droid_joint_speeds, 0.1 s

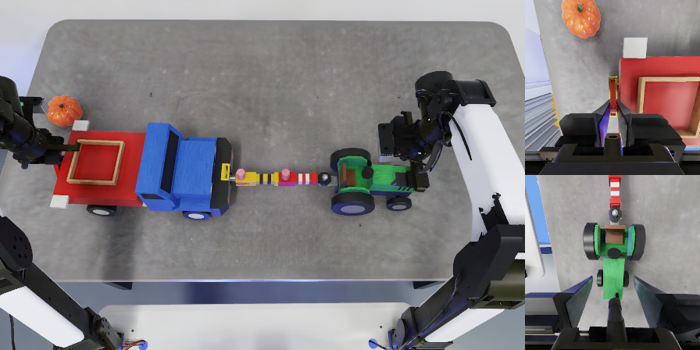R joints -1 100 91 -77 -9 -88, 333 -287 141, 0 14 -99, 100 -5 0, 71. L joints 20 109 94 -66 4 23, 371 432 112, 13 0 -99, -5 -100 -1, 10. Camera 9 -5 835, 41 -1 -91, -1 -100 1

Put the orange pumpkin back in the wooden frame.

[0.00, 0.00, 0.00, 0.00, 0.00, 0.00, 0.19, 0.01, 0.06, 0.10, -0.09, 0.01, 0.01, 0.72]
